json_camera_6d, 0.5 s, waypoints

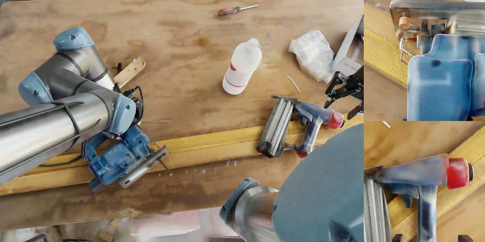R 415 -30 678, -13 53 83, 87 47 -16, 58. L -150 40 758, 28 70 65, -75 59 -31, 49. Camera 755, 6 -41 -91
{"right": {"position": [0.415, -0.030, 0.678], "rotation": [0.477, -0.703, 0.527, 0.868, 0.469, -0.161], "gripper": 0.058}, "left": {"position": [-0.150, 0.040, 0.758], "rotation": [0.602, 0.396, -0.693, -0.746, 0.588, -0.311], "gripper": 0.049}}

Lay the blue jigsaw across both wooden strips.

{"right": {"position": [0.415, -0.030, 0.678], "rotation": [0.477, -0.703, 0.528, 0.868, 0.469, -0.161], "gripper": 0.058}, "left": {"position": [-0.155, 0.028, 0.749], "rotation": [0.602, 0.397, -0.693, -0.746, 0.588, -0.311], "gripper": 0.068}}
